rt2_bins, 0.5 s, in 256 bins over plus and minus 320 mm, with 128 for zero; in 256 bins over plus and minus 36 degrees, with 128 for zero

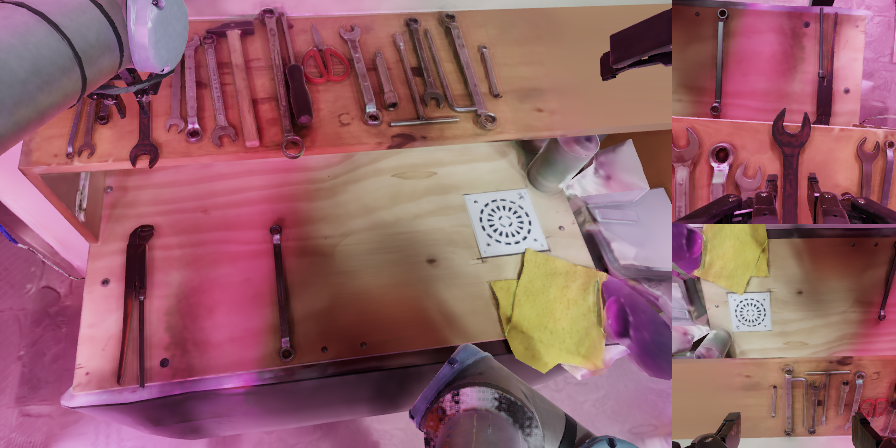R 375 -372 583, 48 1 -87, 2 100 3, 88. L 578 194 345, 0 -1 -100, -4 100 -1, 27. Camera 71 1 902, 45 -13 -88, -14 -99 7

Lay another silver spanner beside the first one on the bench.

0 128 128 128 128 128 128 0 128 128 110 128 128 128 176
